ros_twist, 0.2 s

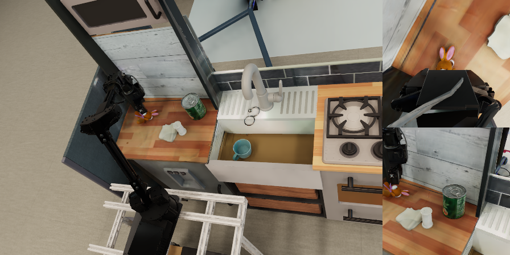R 334 210 77, 0 2 -100, -79 -61 -1, 48. Camera -152 -516 860, 41 49 -77, 31 -87 -38

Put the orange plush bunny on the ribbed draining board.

twist: {linear: {x: 0.003, y: 0.012, z: -0.023}, angular: {x: 0.02, y: 0.02, z: -0.02}}
gripper: {position: 0.049}
